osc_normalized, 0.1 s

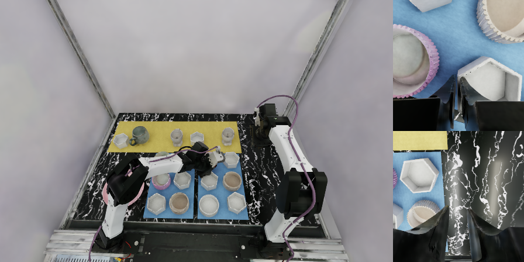R 388 -302 184, 45 0 -89, 2 -100 0, 24. L 321 -85 38, 21 -64 -74, -95 -32 1, 4. Camera -121 -54 885, 65 4 -76, 4 -100 -2

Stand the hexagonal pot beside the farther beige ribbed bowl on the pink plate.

[0.000, 0.000, 0.000, 0.000, 0.000, 0.000, 0.43, 0.009, -0.010, 0.244, -0.028, -0.013, 0.001, 1.00]
